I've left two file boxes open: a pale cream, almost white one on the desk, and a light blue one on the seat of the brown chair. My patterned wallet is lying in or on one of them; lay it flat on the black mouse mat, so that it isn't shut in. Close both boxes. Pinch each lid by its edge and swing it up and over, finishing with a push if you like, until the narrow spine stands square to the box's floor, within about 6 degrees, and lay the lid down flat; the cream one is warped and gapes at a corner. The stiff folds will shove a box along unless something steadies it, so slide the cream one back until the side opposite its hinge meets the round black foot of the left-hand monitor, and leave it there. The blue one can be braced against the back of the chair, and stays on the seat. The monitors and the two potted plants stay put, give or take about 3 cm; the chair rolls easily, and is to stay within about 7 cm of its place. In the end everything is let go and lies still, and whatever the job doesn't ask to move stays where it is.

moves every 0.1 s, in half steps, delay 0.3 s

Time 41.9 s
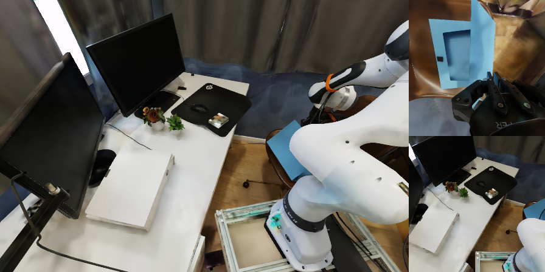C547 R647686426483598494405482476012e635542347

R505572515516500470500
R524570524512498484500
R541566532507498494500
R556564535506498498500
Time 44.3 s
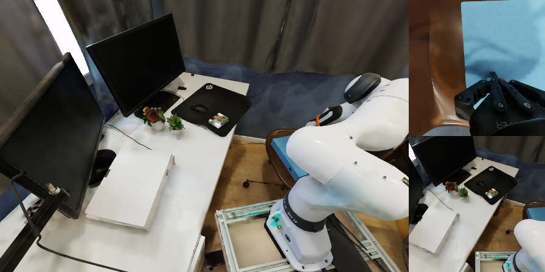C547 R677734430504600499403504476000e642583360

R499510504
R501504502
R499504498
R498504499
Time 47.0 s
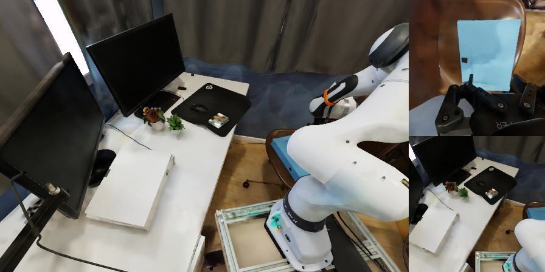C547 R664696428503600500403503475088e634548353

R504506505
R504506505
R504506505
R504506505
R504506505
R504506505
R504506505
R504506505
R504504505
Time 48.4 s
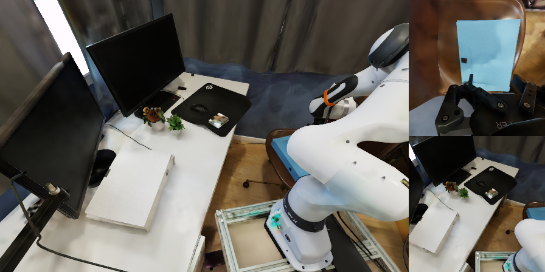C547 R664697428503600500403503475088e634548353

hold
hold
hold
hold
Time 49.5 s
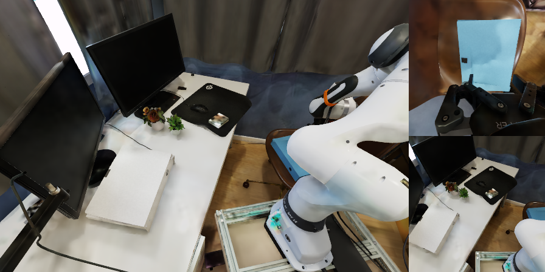C547 R665697429503600500403503475088e634548353

done
